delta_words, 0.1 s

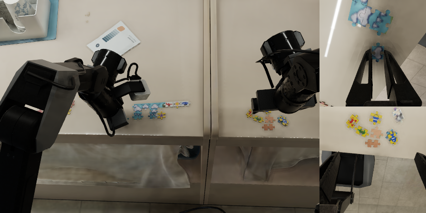R 197 774 368, -1 98 20, 100 0 6, 91. L -166 850 391, 14 99 7, 36 2 -93, 13. Camera 862, -8 89 44, 100 8 0

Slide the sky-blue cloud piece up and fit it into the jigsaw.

R tipaway 0 L right 2 near 11 tipnear 1 cw 9 close 5
